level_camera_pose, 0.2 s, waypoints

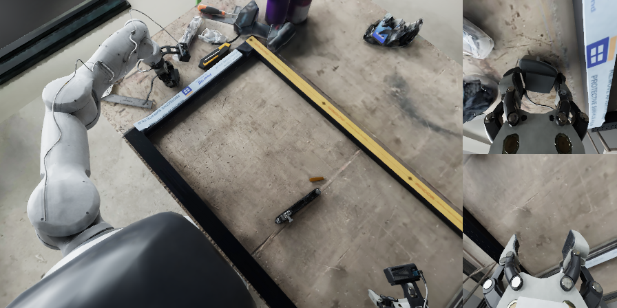R 424 800 -137, -6 92 39, 99 0 17, 90. L -248 926 612, 19 98 7, 32 0 -95, 62. Camera 945, 0 95 30, 100 0 0
R606700216494592539599500517090 L438732403519598507532500405062

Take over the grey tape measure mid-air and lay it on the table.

R607701214494593537599500515090 L438732403519598507532500405021
